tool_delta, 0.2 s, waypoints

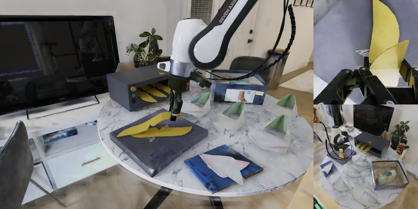R 57 343 584, -14 99 -3, 5 -3 -100, 50. Camera 445, -1 45 89, 100 2 0

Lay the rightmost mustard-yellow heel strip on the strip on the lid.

R526500520503501498461
